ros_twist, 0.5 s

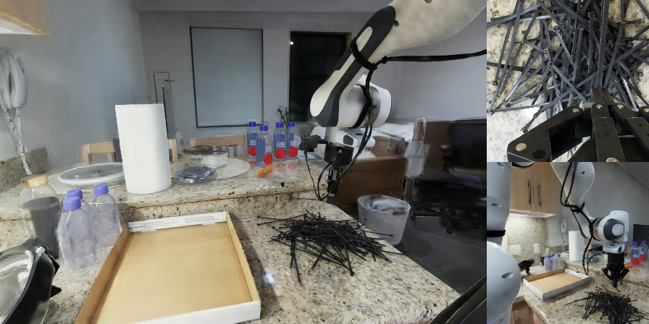R 521 -113 116, 6 6 -100, 65 -76 -1, 4. Camera 14 425 408, 87 -43 -24, -45 -89 -2

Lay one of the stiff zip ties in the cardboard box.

twist: {linear: {x: 0.001, y: 0.000, z: 0.001}, angular: {x: 0.00, y: 0.00, z: 0.00}}
gripper: {position: 0.000}
